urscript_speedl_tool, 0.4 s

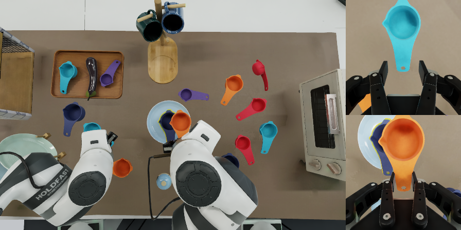R 38 614 -20, -1 99 16, 99 -1 12, 34. L -267 691 -31, -27 94 23, 64 0 77, 55. Camera 753, 0 99 11, 100 0 0

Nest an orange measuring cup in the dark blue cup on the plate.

speedl(in_tool([0.004, -0.026, 0.027, -0.02, 0.00, 0.04]), a=5) # right
rq_move(255) # right
speedl(in_tool([0.000, 0.000, 0.000, 0.00, 0.00, 0.00]), a=5) # left
rq_move(98) # left
